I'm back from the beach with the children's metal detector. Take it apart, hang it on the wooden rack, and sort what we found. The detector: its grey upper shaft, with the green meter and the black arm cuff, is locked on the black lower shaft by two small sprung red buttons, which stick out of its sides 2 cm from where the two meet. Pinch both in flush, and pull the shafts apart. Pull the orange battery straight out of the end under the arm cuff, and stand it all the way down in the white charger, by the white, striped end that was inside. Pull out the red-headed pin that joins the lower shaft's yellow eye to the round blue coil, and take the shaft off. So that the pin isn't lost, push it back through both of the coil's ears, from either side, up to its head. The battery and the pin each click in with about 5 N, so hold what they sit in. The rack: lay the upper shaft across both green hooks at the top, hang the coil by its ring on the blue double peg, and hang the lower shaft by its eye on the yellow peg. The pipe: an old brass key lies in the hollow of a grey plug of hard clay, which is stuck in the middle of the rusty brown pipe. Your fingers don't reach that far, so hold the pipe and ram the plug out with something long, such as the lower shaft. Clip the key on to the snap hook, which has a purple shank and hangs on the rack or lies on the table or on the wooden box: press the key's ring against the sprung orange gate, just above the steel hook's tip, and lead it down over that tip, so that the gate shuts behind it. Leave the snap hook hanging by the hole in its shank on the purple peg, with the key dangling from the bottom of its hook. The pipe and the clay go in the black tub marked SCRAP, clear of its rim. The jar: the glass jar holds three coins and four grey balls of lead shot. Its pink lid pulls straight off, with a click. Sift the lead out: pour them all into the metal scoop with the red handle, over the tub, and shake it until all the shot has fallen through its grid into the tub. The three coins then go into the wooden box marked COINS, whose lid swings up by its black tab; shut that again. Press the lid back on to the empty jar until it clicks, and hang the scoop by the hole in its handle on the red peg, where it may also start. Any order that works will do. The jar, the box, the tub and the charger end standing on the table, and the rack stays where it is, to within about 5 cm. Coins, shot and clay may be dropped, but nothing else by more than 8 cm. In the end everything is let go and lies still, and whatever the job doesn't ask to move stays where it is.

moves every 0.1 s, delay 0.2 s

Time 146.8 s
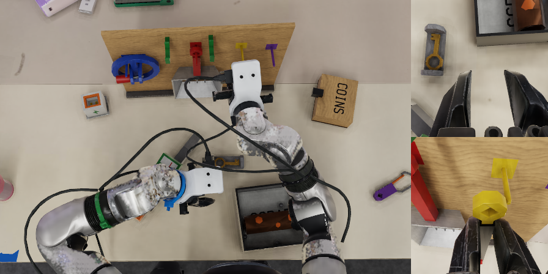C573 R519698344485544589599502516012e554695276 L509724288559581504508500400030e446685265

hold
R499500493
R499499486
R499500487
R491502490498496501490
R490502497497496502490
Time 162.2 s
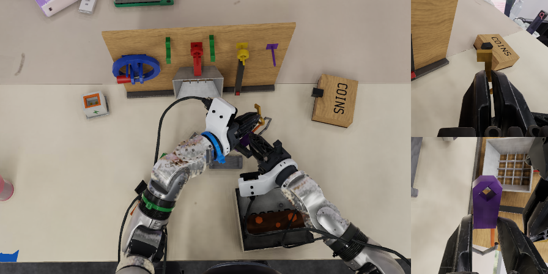C573 R527721316447540574485409538022e582703247 L532712326575529560567463435005e475709262

L501510497
L501509498
L500507498
R500498501 L504507503
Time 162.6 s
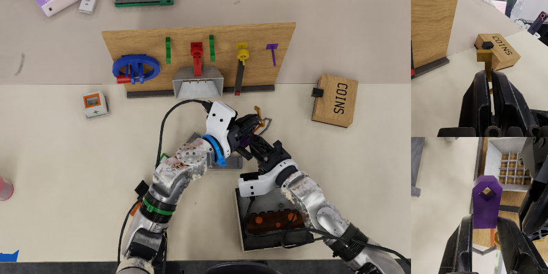C573 R528722316447541574485409539022e582703247 L532713325574527561567464435005e476710262

L508507507
L511508510
L511508511
R497498499 L506507508
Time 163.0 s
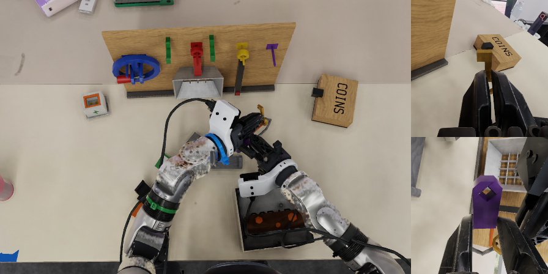C573 R529722317449541575485409540022e583703247 L535714327575527560566463434005e477709263

R492497497501497501490 L501507505500498503495
R489497495501496502490 L497505504500498503495
L500502501
R503503500
